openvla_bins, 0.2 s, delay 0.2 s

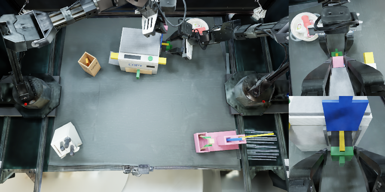R 104 -223 910, -85 6 52, 8 -97 24, 46. L 79 -260 785, 64 26 72, -11 96 -25, 18. Camera 906, 0 -25 -97

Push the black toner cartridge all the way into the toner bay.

140 129 127 130 115 132 178 128 128 128 128 128 128 0
